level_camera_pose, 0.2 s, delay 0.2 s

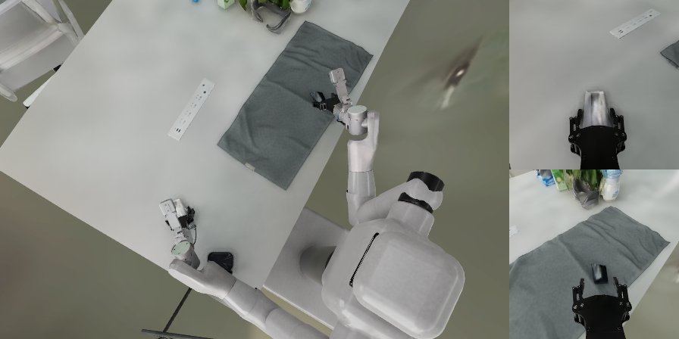R 272 1157 573, -24 71 66, 94 1 33, 70. L -284 1229 132, -29 74 61, 91 0 42, 70. Camera 1246, 0 97 24, 100 0 0
R568789393476571566594501533070 L429807283471574561591500542070

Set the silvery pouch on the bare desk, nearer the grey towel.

hold
